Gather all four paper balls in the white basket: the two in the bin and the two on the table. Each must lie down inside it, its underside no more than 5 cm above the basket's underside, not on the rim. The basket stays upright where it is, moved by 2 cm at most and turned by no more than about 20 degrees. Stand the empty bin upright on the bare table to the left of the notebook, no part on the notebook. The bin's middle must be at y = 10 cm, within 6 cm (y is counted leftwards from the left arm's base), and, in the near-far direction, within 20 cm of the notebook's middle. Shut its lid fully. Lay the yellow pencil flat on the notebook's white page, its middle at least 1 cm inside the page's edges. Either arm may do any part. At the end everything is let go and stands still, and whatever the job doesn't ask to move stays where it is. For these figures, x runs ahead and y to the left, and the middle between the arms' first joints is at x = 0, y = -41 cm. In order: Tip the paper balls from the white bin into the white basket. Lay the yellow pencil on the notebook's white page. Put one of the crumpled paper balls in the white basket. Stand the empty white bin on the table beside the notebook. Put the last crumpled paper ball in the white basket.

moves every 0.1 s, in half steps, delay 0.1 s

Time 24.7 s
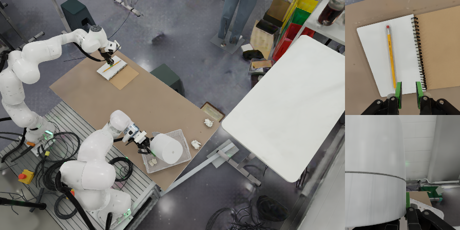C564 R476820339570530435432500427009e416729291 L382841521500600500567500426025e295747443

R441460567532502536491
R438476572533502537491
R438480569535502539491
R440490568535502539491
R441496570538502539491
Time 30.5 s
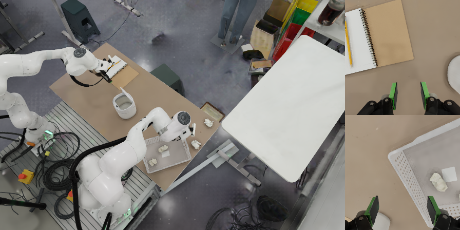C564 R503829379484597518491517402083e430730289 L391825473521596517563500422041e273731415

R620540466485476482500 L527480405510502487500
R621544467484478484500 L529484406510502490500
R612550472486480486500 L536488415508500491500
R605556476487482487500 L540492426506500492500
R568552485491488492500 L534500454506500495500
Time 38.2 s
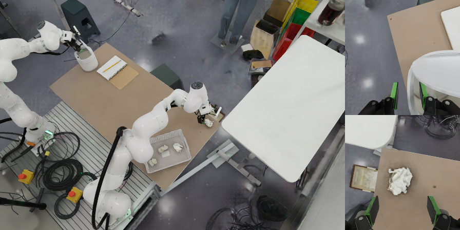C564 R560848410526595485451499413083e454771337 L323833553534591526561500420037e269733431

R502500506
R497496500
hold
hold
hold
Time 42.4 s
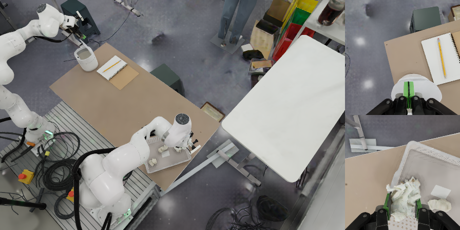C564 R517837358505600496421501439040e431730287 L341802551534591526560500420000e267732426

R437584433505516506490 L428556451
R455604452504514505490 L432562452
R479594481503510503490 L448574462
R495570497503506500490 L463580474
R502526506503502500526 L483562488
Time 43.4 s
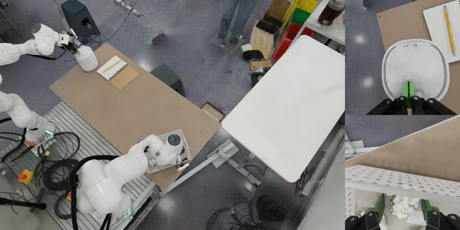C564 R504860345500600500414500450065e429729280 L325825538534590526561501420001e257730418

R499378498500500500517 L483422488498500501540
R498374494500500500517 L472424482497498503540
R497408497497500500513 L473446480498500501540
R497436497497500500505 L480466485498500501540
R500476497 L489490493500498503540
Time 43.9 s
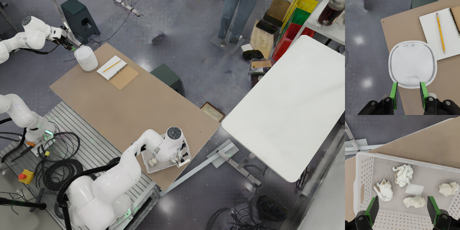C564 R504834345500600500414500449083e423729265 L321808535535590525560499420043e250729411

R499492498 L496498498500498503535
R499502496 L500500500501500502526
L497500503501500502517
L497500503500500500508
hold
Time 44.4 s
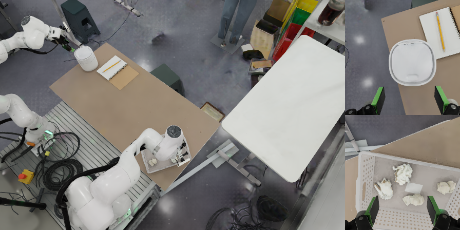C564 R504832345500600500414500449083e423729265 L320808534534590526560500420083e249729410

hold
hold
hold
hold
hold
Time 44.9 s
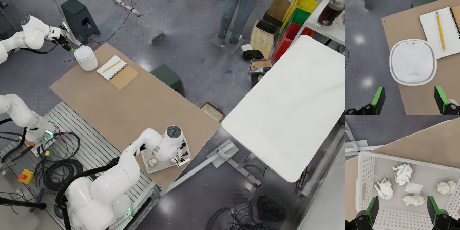C564 R504832345500600500414500450083e423729265 L320808534534590526560500420083e249729410

hold
hold
hold
hold
hold
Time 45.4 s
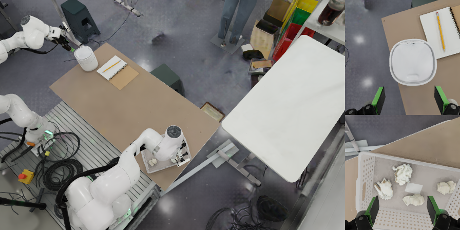C564 R504832345500600500414500450083e423729265 L320808534534590525560500420083e249729410

hold
hold
hold
hold
hold
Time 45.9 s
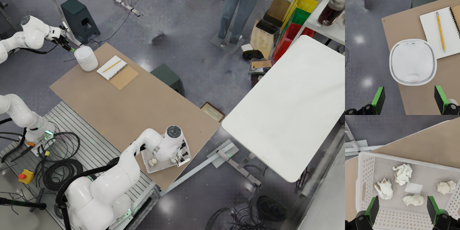C564 R504832345500600500414500450083e423729265 L320808534534590525560500420083e249729410

done
